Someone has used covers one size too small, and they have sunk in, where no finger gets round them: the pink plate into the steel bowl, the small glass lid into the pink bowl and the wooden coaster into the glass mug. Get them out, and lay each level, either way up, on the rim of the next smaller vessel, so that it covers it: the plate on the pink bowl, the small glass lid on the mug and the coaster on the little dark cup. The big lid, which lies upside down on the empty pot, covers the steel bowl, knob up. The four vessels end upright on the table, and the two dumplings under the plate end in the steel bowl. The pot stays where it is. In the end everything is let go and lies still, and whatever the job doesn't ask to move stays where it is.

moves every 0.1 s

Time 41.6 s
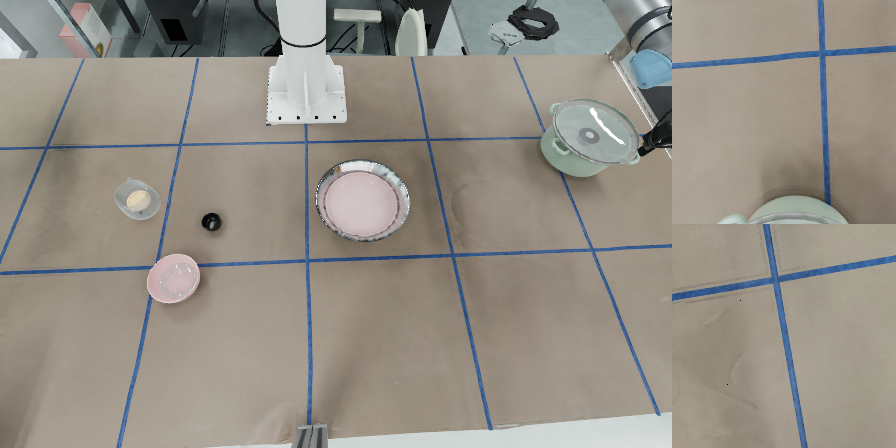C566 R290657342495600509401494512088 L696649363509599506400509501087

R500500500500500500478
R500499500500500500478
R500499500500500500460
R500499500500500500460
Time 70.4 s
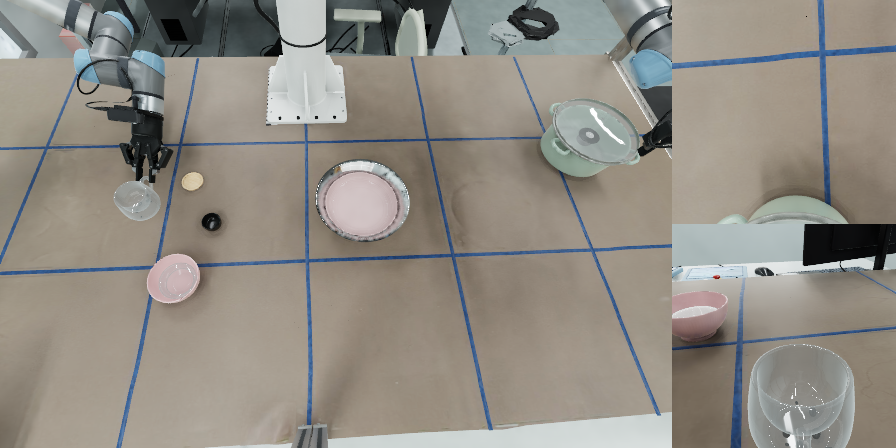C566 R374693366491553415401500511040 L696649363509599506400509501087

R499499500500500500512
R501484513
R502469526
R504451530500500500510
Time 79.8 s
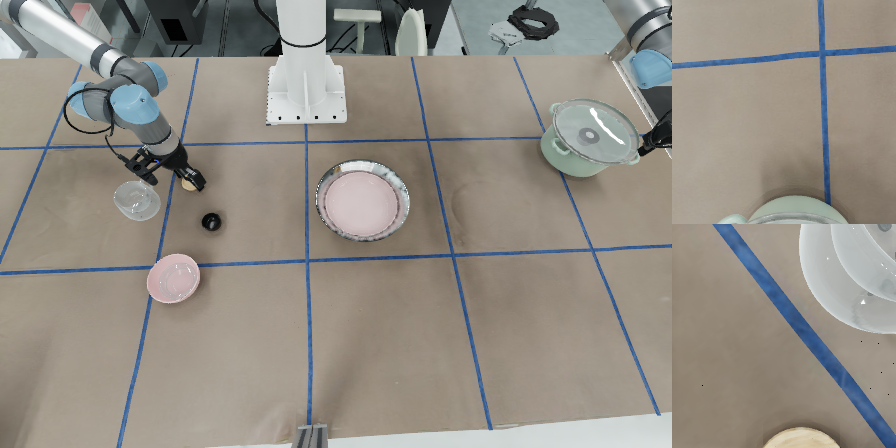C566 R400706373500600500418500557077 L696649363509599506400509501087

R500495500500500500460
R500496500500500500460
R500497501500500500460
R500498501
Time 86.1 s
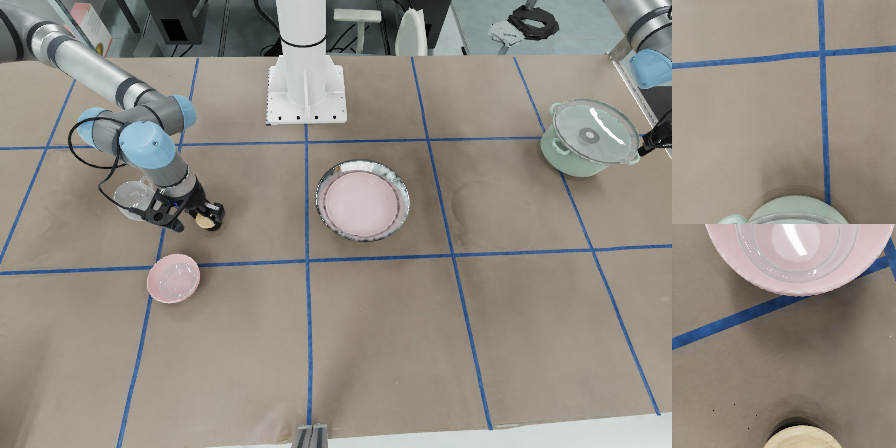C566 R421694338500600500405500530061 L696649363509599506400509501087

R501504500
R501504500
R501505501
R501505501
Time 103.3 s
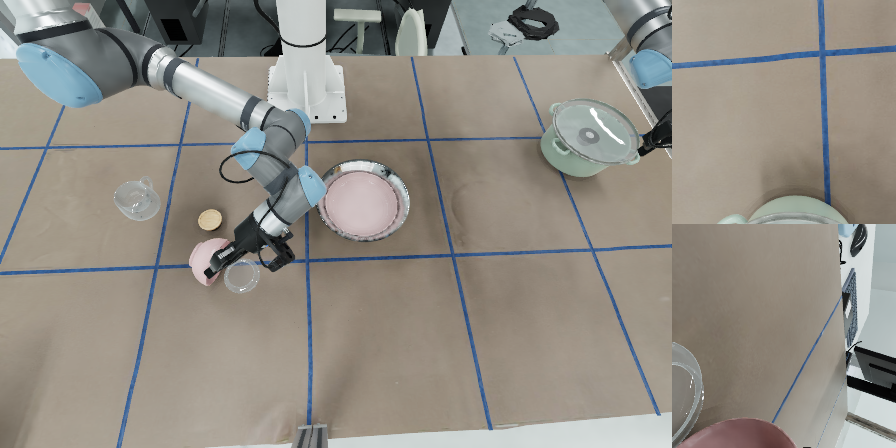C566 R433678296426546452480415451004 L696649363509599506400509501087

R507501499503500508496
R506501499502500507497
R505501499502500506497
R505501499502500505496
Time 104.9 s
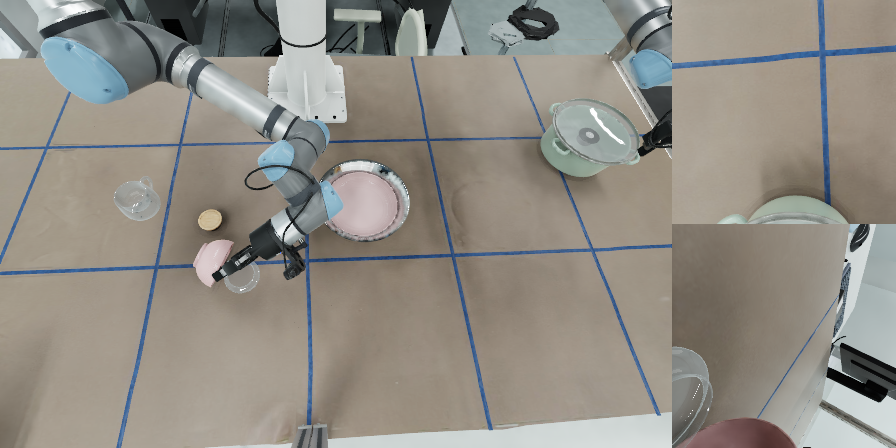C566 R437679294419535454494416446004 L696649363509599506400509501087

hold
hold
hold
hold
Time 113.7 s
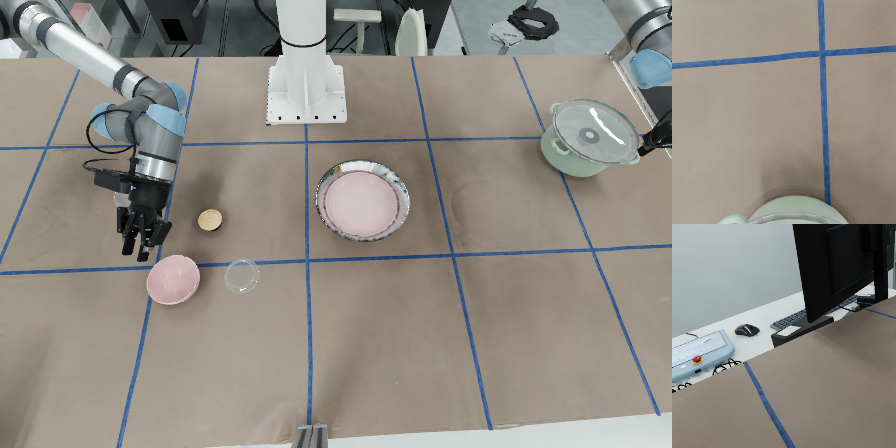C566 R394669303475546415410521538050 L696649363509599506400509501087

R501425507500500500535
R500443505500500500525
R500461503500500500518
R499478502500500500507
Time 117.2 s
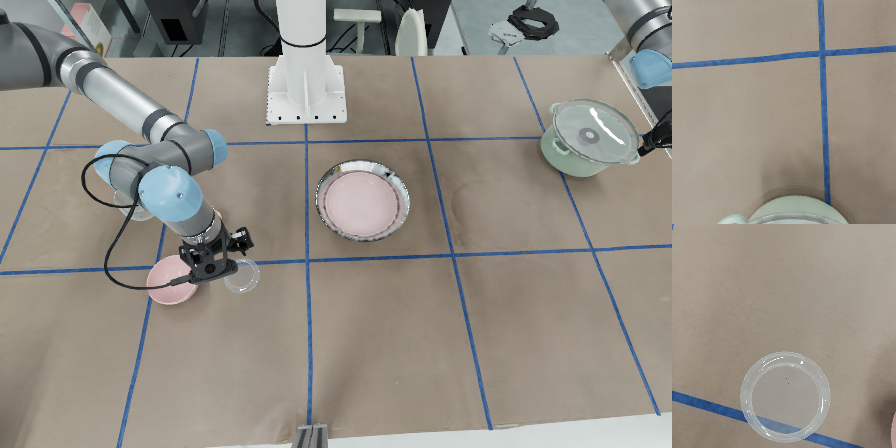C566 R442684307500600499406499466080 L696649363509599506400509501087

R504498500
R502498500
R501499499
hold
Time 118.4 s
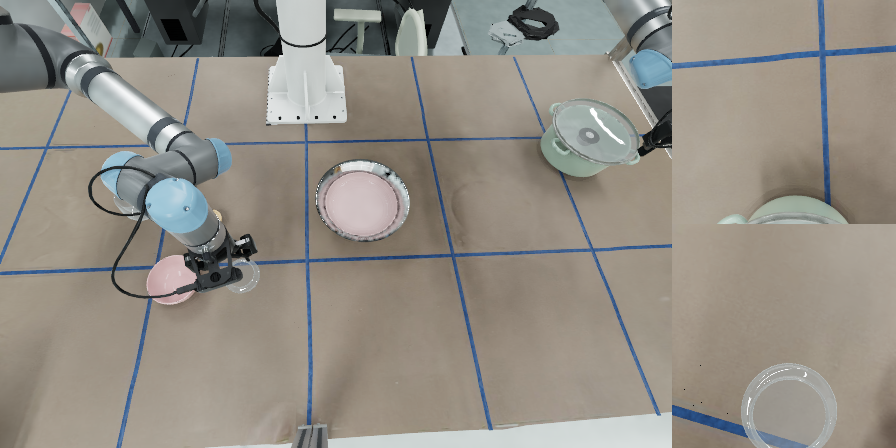C566 R444689304499600500406500465080 L696649363509599506400509501087

R513549486
R509533492
R505519497
R504510499
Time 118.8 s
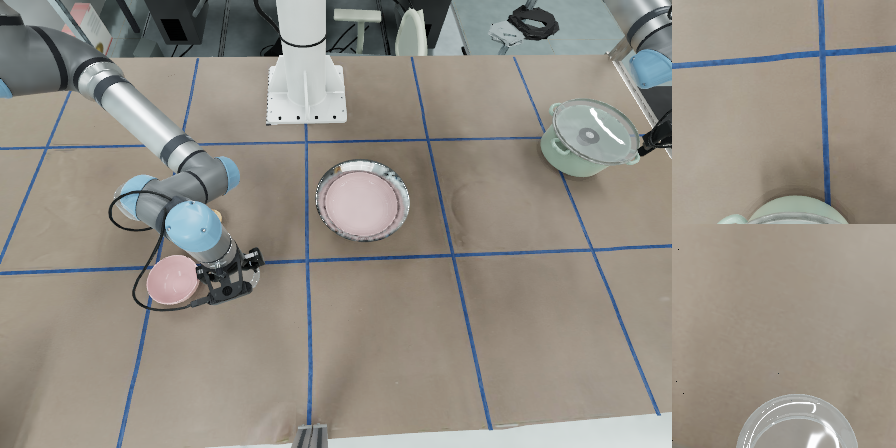C566 R446699301499600500406500465080 L696649363509599506400509501087

R502505501
R501501501
R500498502
R500497501
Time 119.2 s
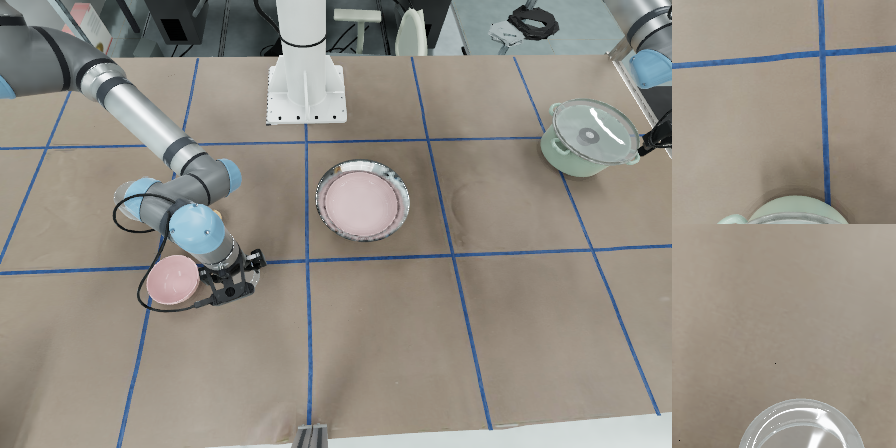C566 R447700301500600500406500465080 L696649363509599506400509501087

R499497501
R499497501
R498498501
R498500500
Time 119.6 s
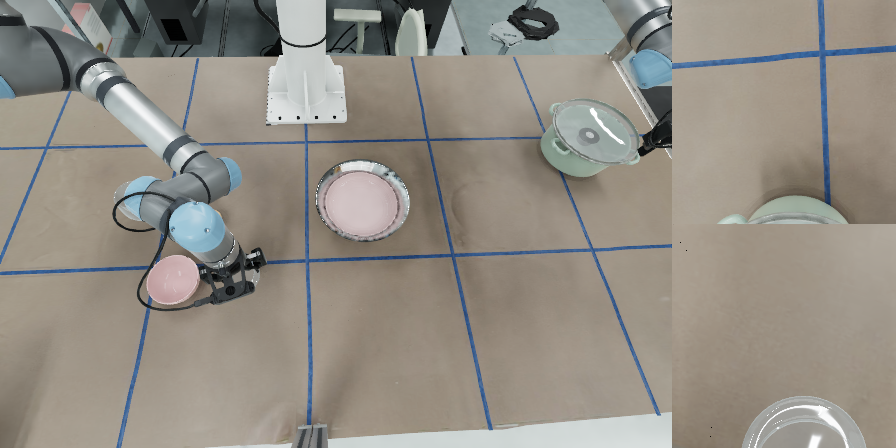C566 R447700301500600500406500465080 L696649363509599506400509501087

hold
hold
hold
hold
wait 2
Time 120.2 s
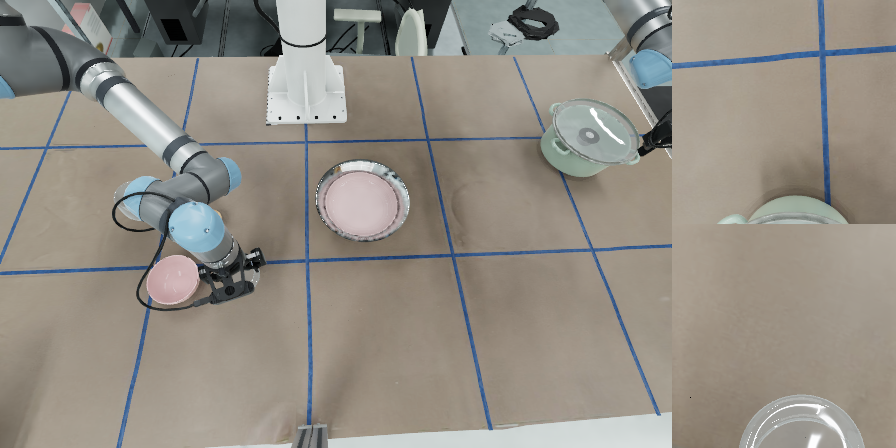C566 R446700302499600500406499465080 L696649363509599506400509501087

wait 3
R501500500
R501501500
R501502500
R500503500
R500504501
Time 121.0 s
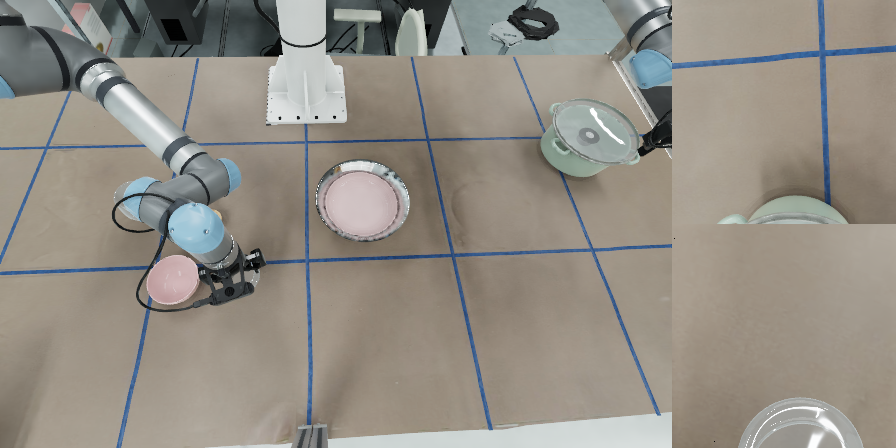C566 R446700301500600500406500465080 L696649363509599506400509501087

R500504501
R500505501
R500505501
R501505502
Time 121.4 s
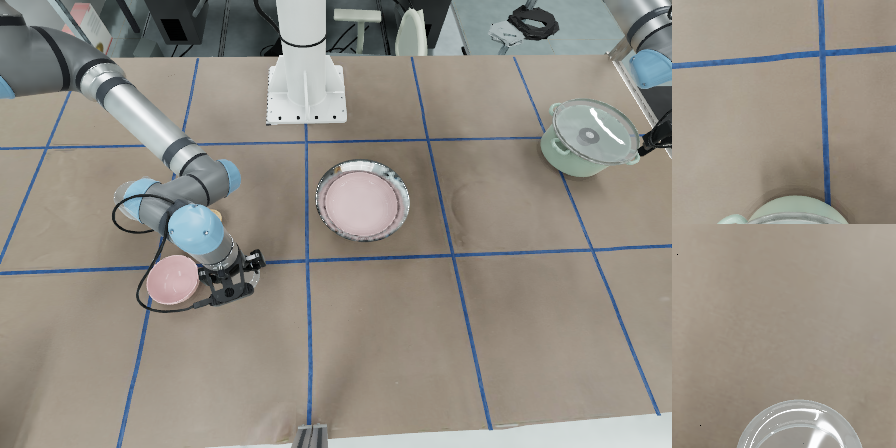C566 R446701301500600500406500465080 L696649363509599506400509501087

R501505502
R501505502
R501505502
R501506502
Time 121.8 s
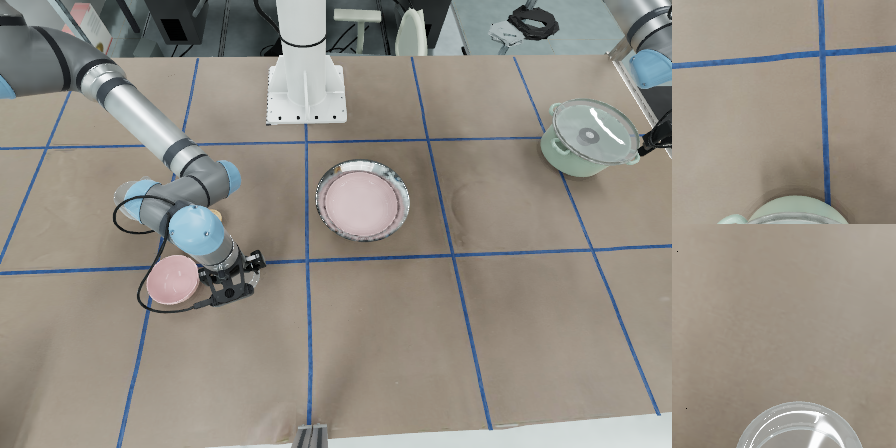C566 R446702301500600500406500465080 L696649363509599506400509501087

R501506503
R501506503
R501506503
R501505502
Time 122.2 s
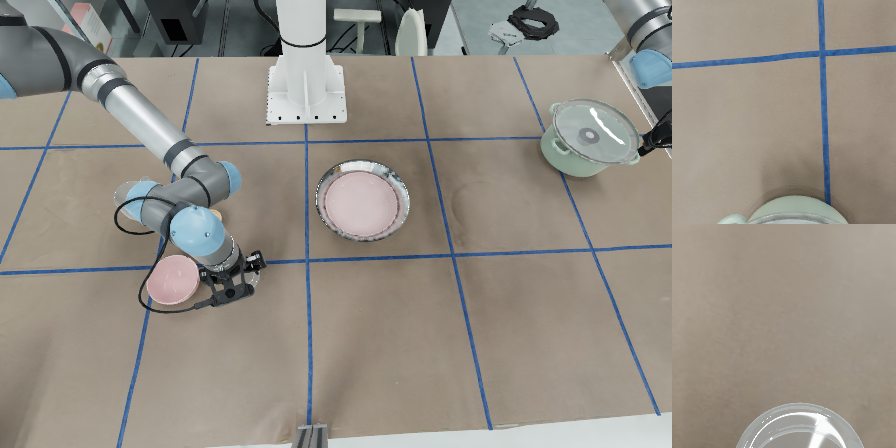C566 R446702301500600500406500465080 L696649363509599506400509501087

R501505502
R501505502
R500500500
hold
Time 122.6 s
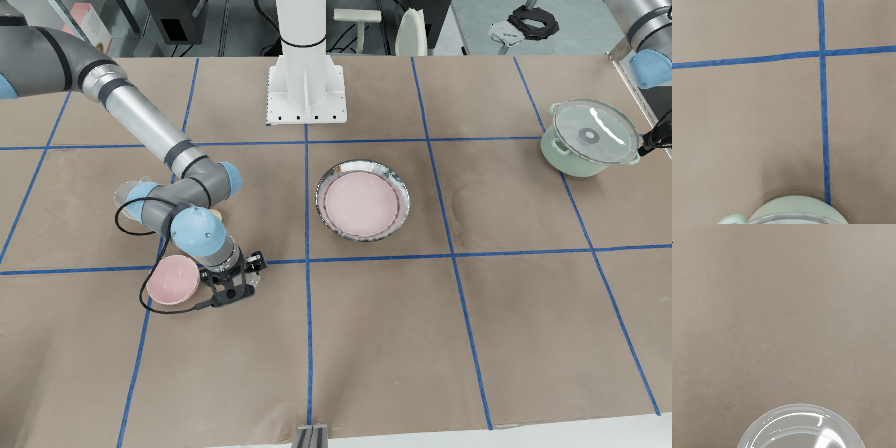C566 R447703300500600500406500465081 L696649363509599506400509501087

R499499500
hold
R500497500
R500495500
R500495500500500500475
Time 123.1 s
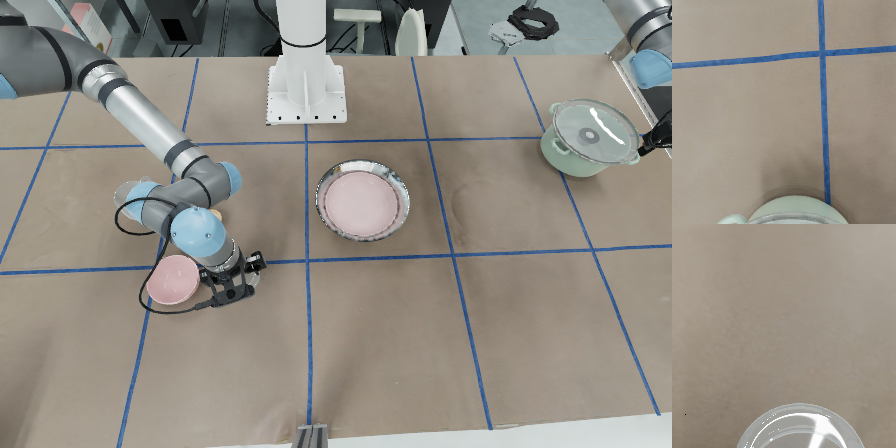C566 R446702300500600500406500465081 L696649363509599506400509501087

R500496501500500500476
R500497501500500500476
hold
R498499502500500500486
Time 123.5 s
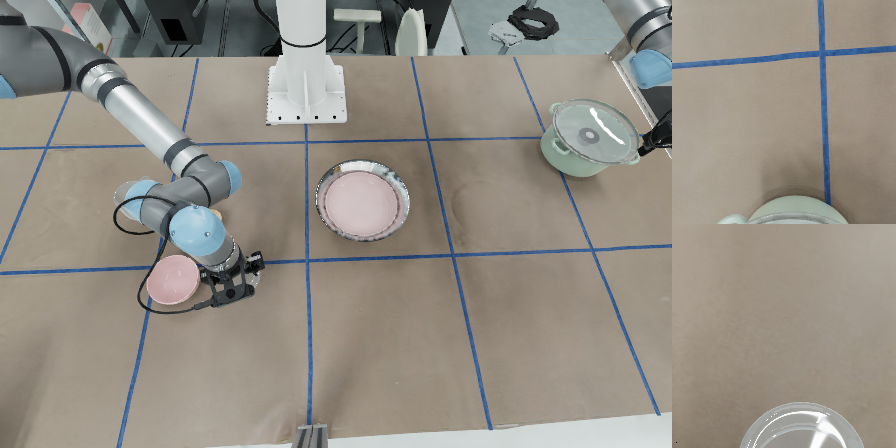C566 R447701300500600500406500465069 L696649363509599506400509501087

R498499502500500500488
R498500502500500500488
R498501502500500500488
R498501501
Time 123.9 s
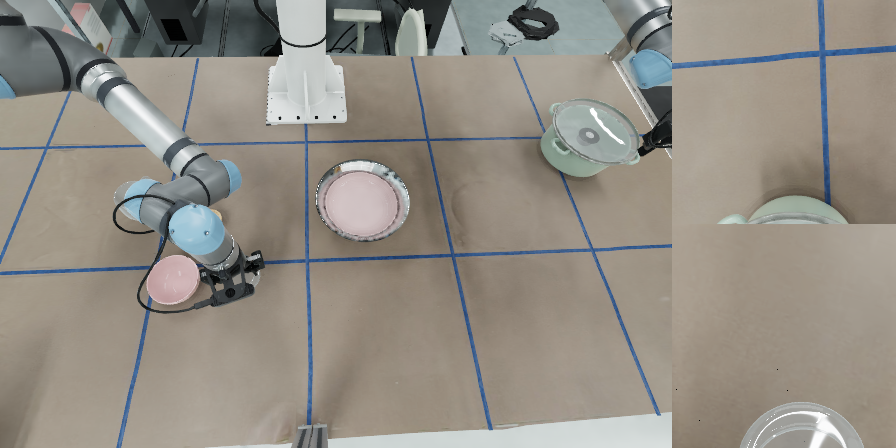C566 R447700300500600500406500465068 L696649363509599506400509501087

R498501501
R498501501
hold
R500480501
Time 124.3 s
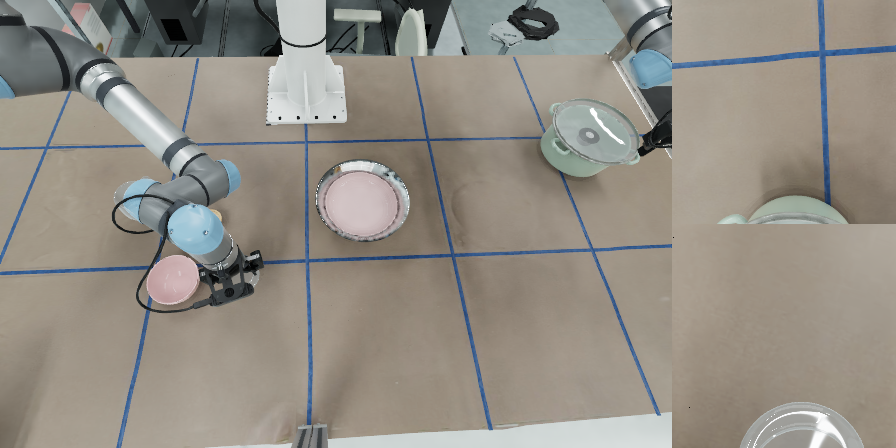C566 R446701301500600500406500465068 L696649363509599506400509501087

R500459500
R500439500
R500425499
R500418499
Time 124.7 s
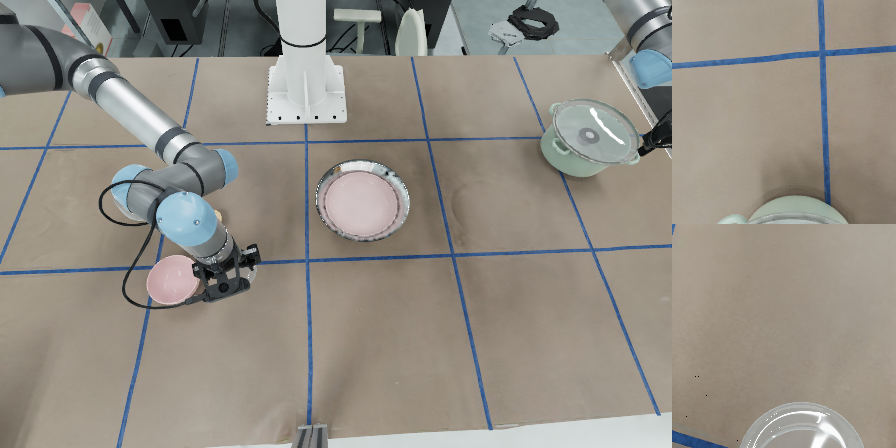C566 R447688301500600500406500465068 L696649363509599506400509501087

R500415499
R500435500
R500455500
R501473500
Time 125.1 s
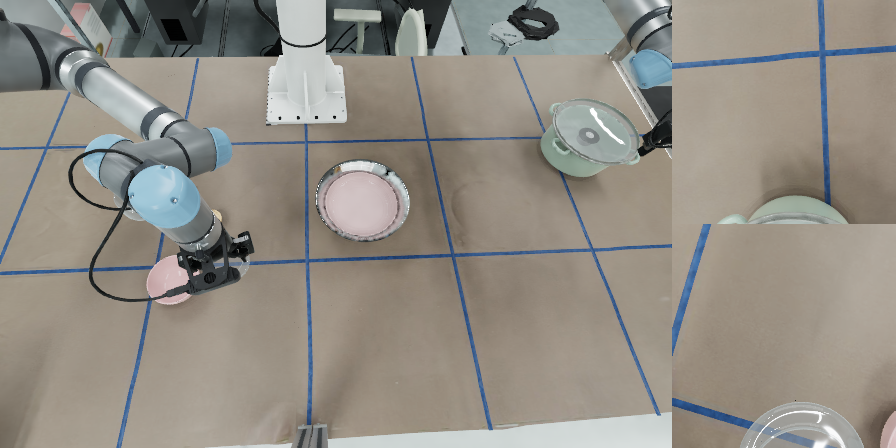C566 R446673301500600500406500465068 L696649363509599506400509501087

R502485499
R502492499
R502495499
R502498499
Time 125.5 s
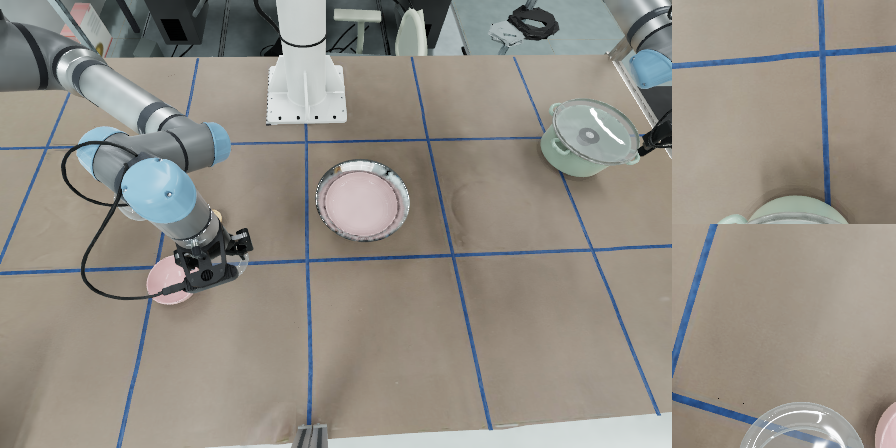C566 R446669301500600500406500465068 L696649363509599506400509501087

hold
R501502499
R500503500
R499503500
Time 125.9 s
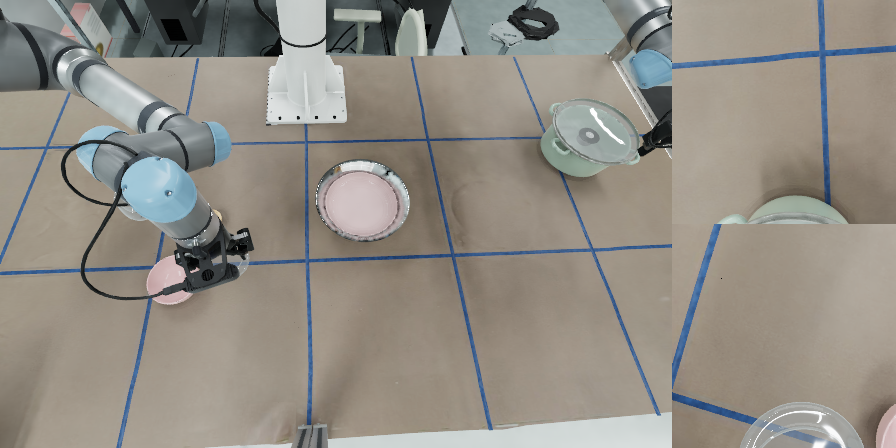C566 R447669301500600500406500465068 L696649363509599506400509501087

R499503500
R499502500
R499502501
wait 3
R496502503500501500490
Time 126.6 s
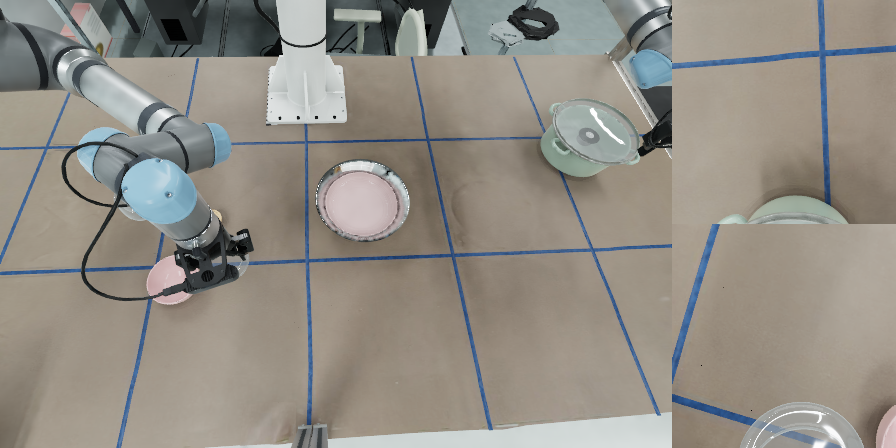C566 R447670300500600500406500465068 L696649363509599506400509501087

R486505509500505500490
R472509519500511500490
R454513531500517500490
R437516544500524500490
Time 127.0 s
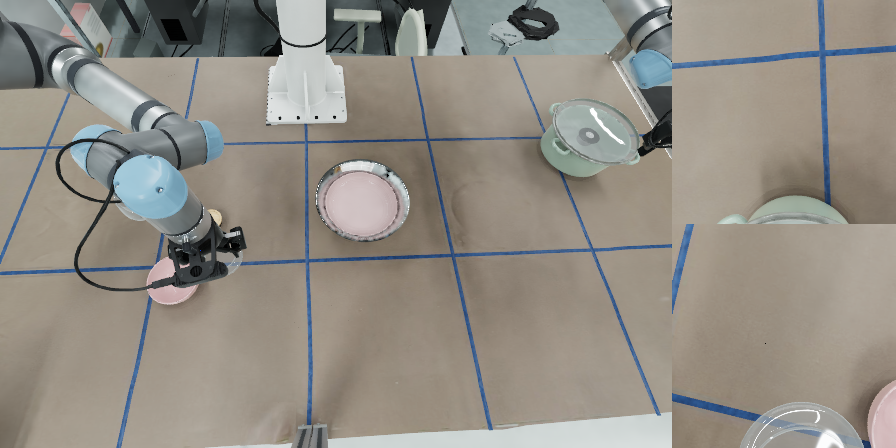C566 R440672304500600500404500473068 L696649363509599506400509501087

R421515558500530500490
R409512570500535500490
R401505581500539500490
R423501565500531500490
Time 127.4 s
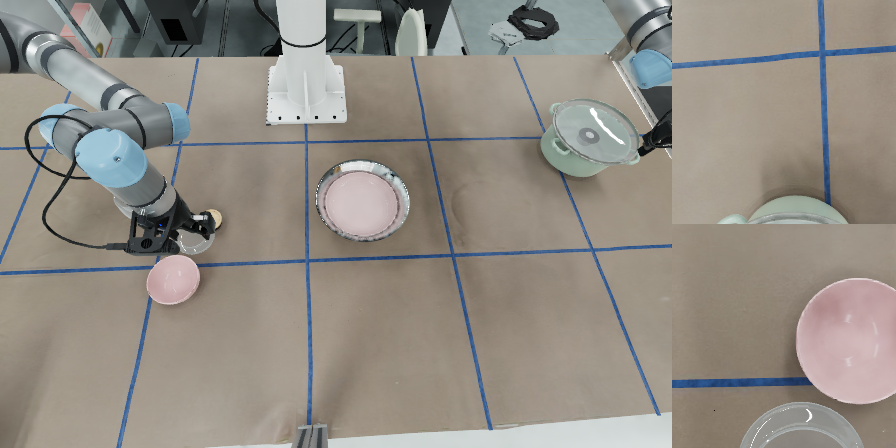C566 R420676320499600500400499500068 L696649363509599506400509501087

R422493571500532500490
R423485576500533500490
R420477584500536500490
R421469588500537500490
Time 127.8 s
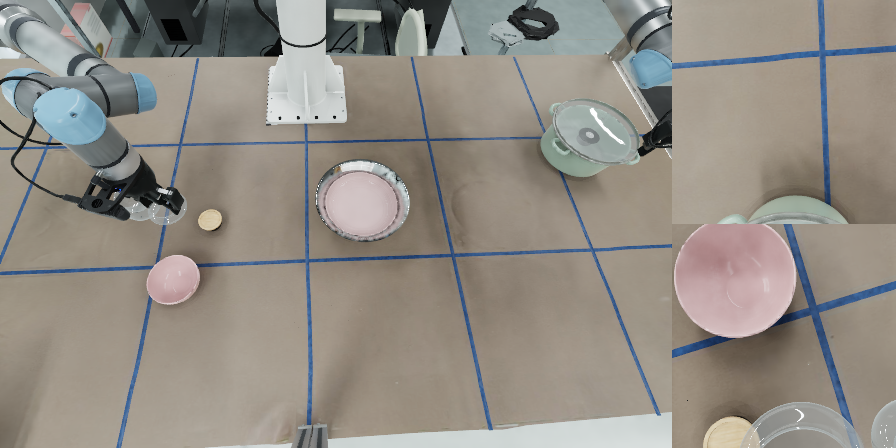C566 R400673338499600500404499528068 L696649363509599506400509501087

R428463585499536499490
R438461577499532499490
R451464565499527499490
R466471548500520500490
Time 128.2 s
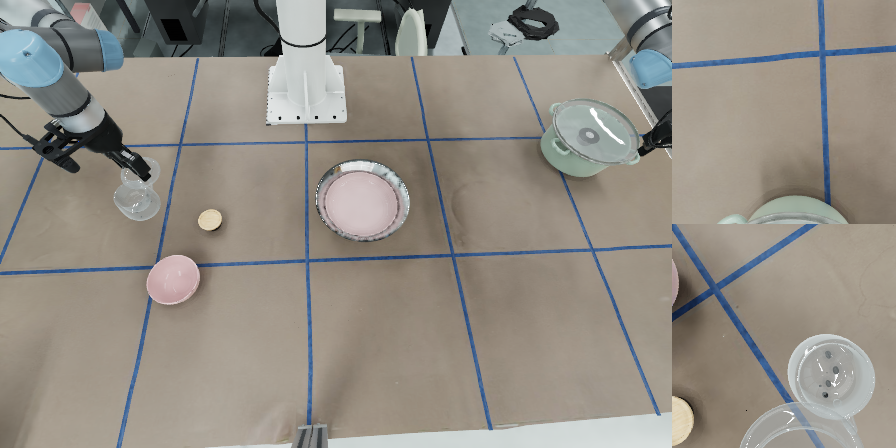C566 R384665357500600500415500553068 L696649363509599506400509501087

R479480531500513500490
R489487518500507500490
R495493509500504500490
R498496504
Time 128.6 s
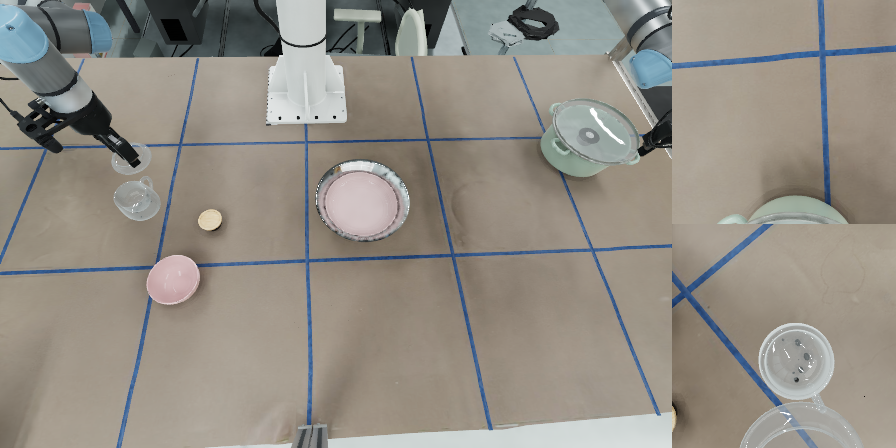C566 R380661363500600500420500560068 L696649363509599506400509501087

R499498502
hold
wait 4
R498504496
R495508492
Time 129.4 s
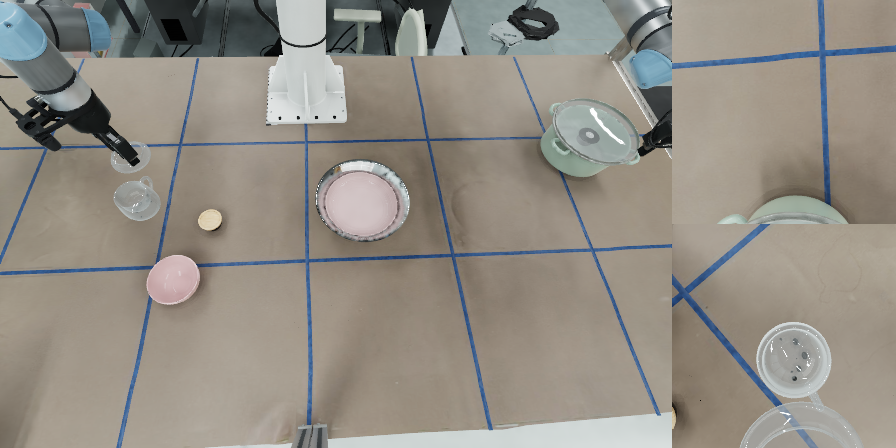C566 R380661363500600500420500560068 L696649363509599506400509501087

R494510490
R491513488
R491514487
R491513488
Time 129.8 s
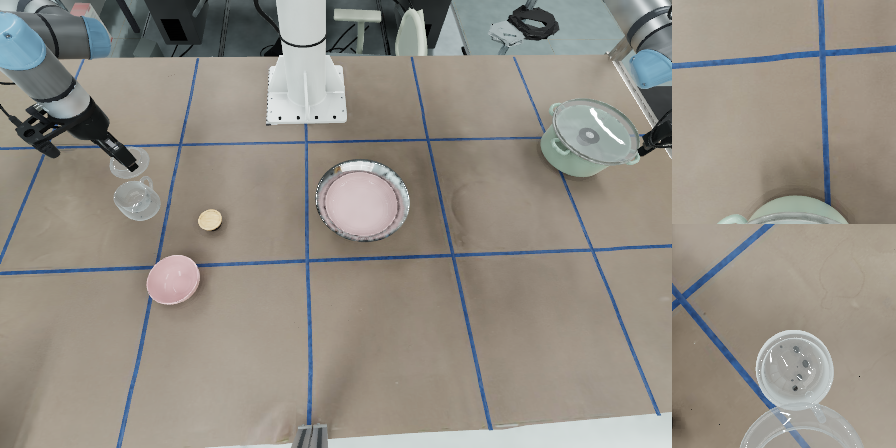C566 R378664360500600500420500560068 L696649363509599506400509501087

R491514487
R490514486
R491513487
R490514486
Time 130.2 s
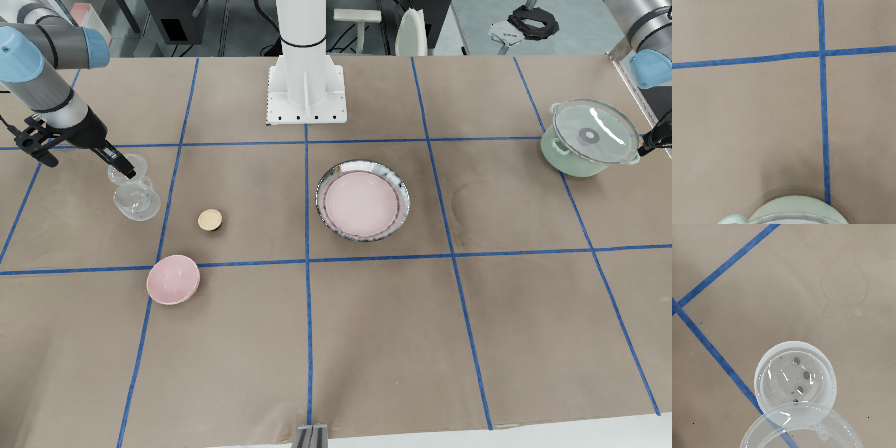C566 R376667358500600500420500560068 L696649363509599506400509501087

R490514486
R491514487
R491513488
R492513488
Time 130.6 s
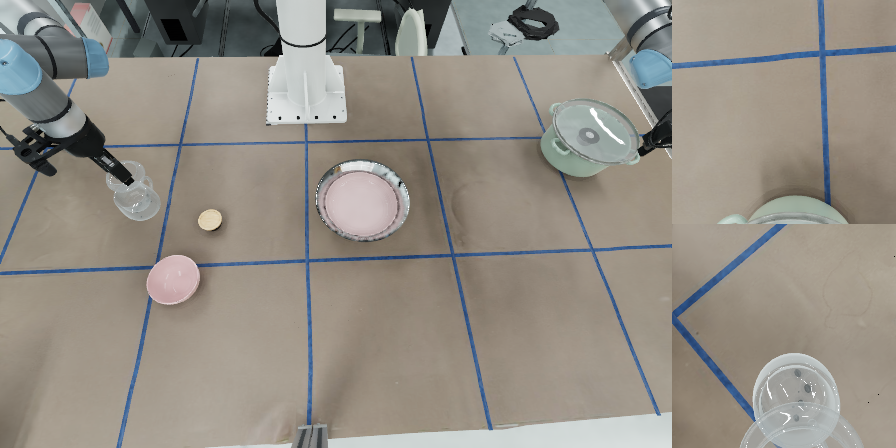C566 R374670355500600500420500560068 L696649363509599506400509501087

R492512489
R493511490
R493510491
R494510492
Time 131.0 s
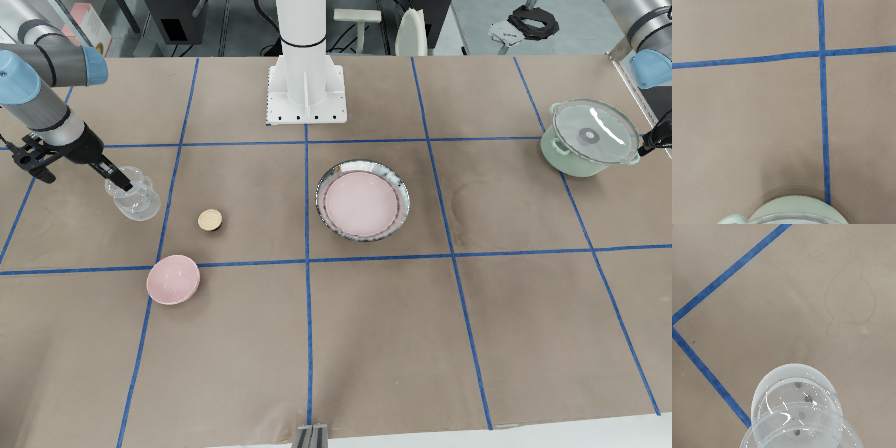C566 R372673352500600500420500560068 L696649363509599506400509501087

R495510493
R495509493
R496508494
R497508495
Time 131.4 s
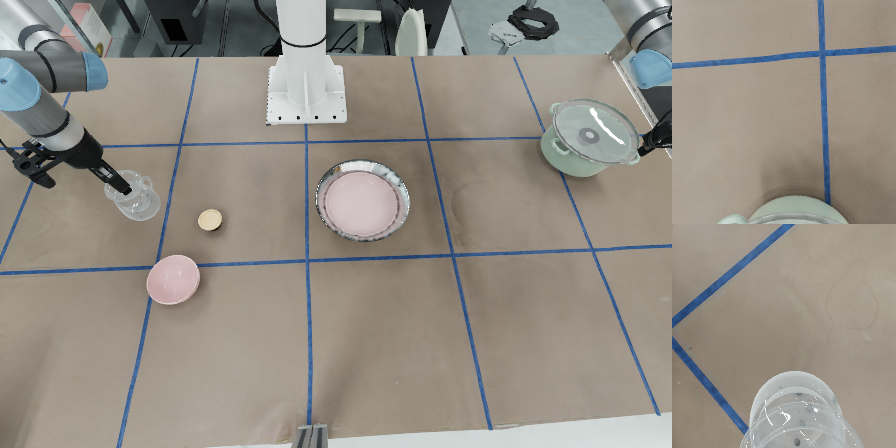C566 R371675351500600500420500560068 L696649363509599506400509501087

R498507496
R498507497
R499507498
R499507498
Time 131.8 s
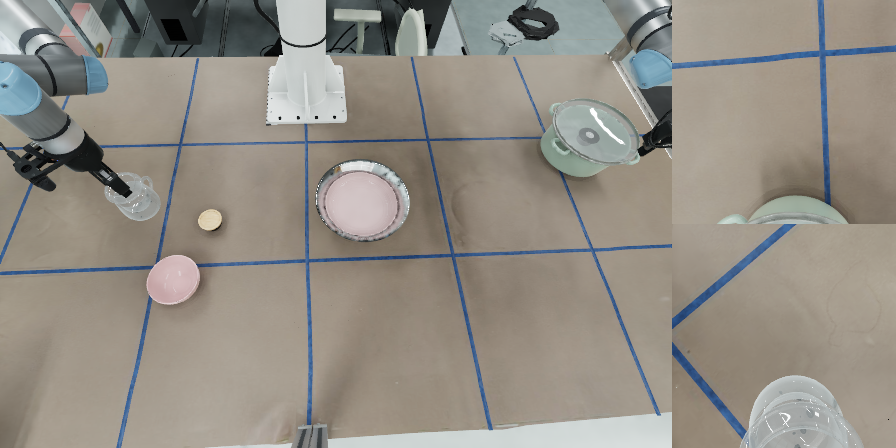C566 R371676350500600500420500560068 L696649363509599506400509501087

R499506499
R499506499
R499505499
R500505499
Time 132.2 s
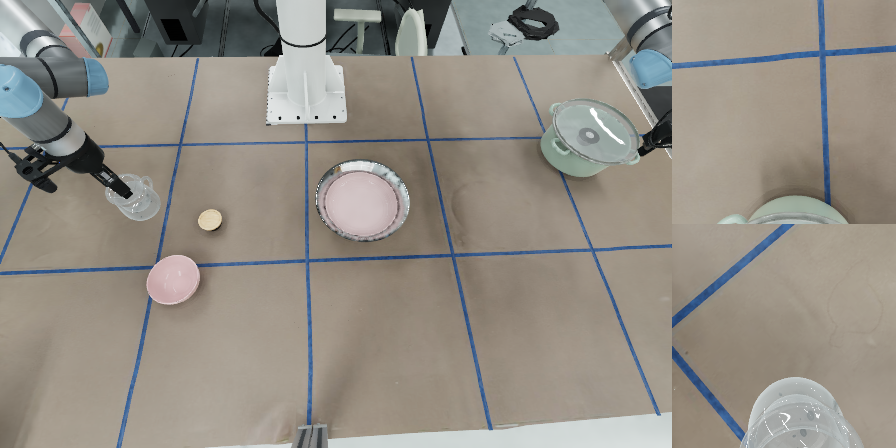C566 R370678350500600500420500560068 L696649363509599506400509501087

R500505499
R500505499
R500506500
R500506500
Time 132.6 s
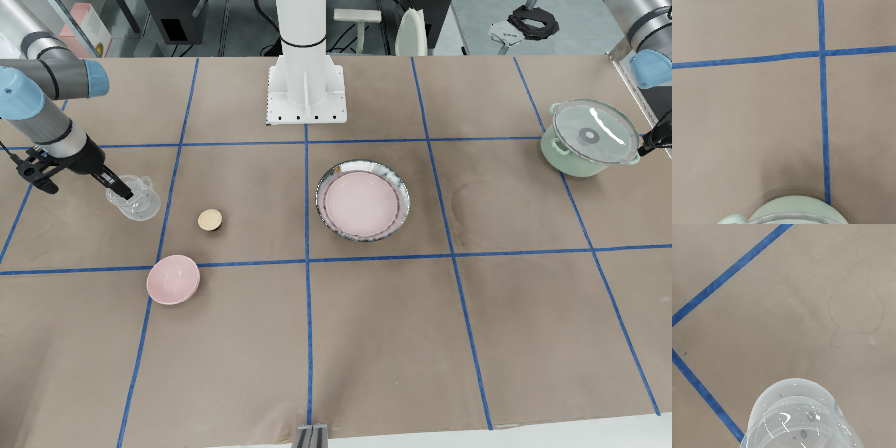C566 R370679350500600500420500560068 L696649363509599506400509501087

R500506500
R500505500
R500505500
R500505500
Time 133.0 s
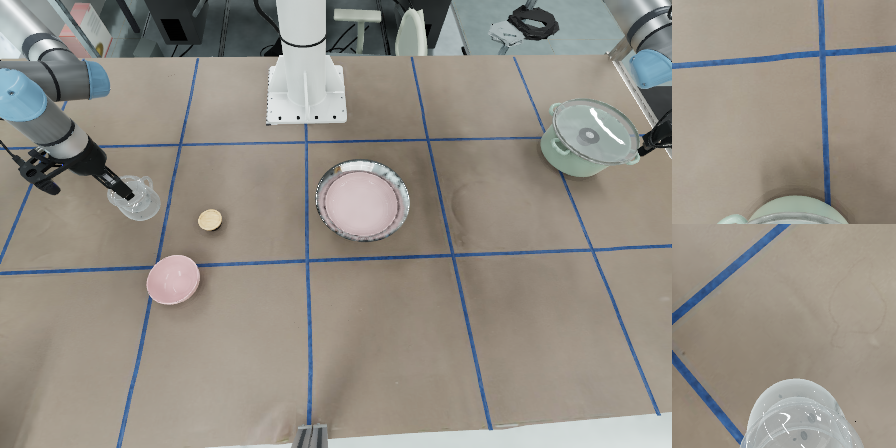C566 R370680350500600500420500560068 L696649363509599506400509501087

R500504499
R500503499
R500502499
hold
hold
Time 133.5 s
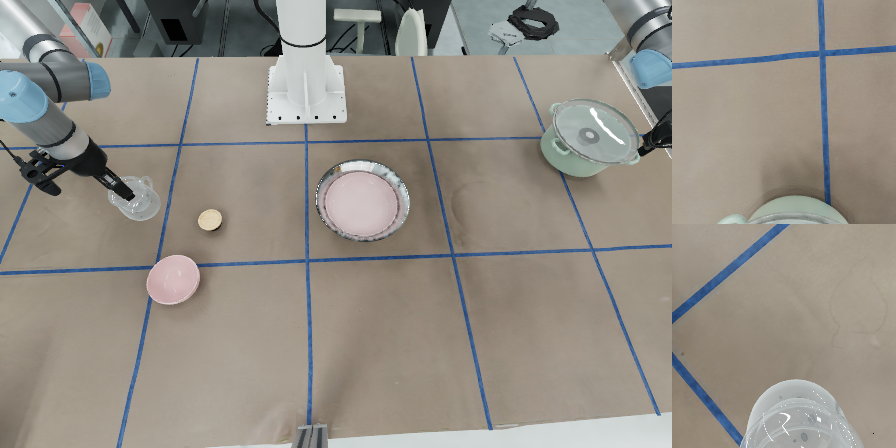C566 R370680350500600500420500560068 L696649363509599506400509501087

R500501500500500500514 L500500500500500500467
R500500500500500500512 L500500500500500500467
R500500500500500500512 L500500500500500500467
R500500500500500500512
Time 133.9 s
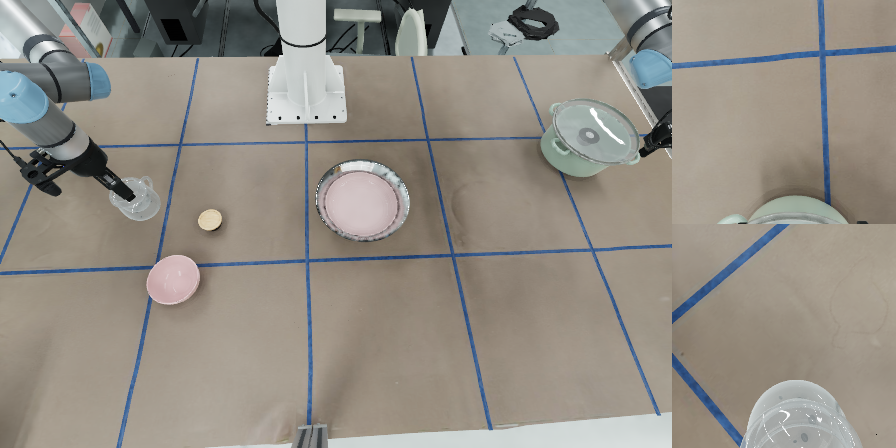C566 R370680350500600500420500560077 L696649363509599506400509501066

R500500500500500500508 L500500500500500500481
hold
R500493500
R500487500
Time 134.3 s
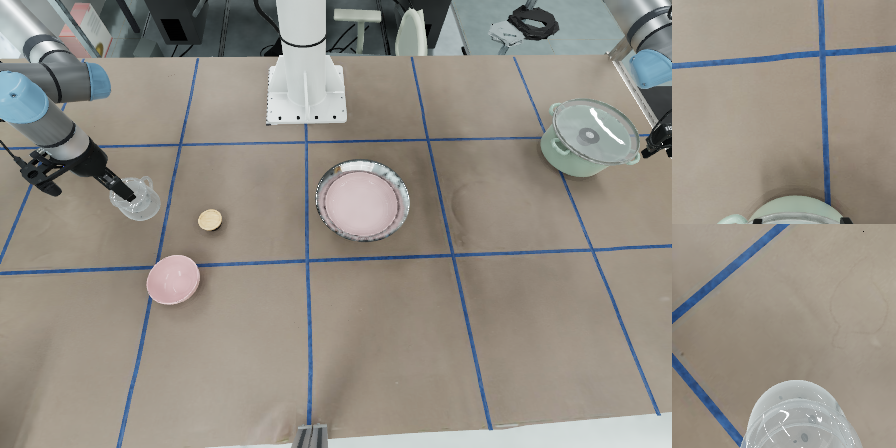C566 R370680350500600500420500560080 L696649363509599506400509501055

R500482500
R500477500
R500475500
R499474500
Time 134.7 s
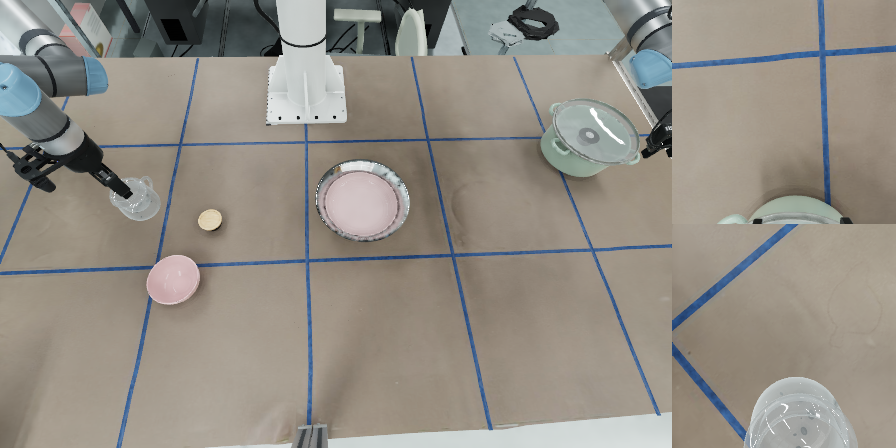C566 R371676350500600500420500560080 L696649363509599506400509501055

R499474500
R499476500
R499477500500500500475
R499479500500500500475
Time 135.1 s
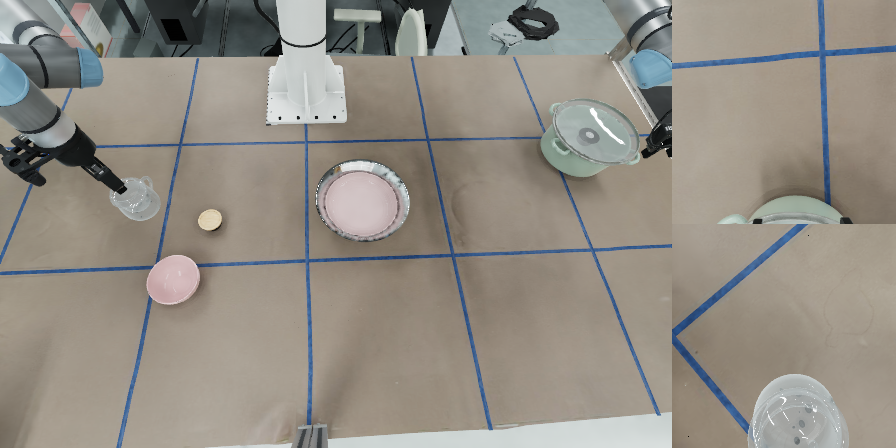C566 R370670350500600500420500560080 L696649363509599506400509501055

R500480500500500500475
R500482500
R501483500500500500486
R500484500
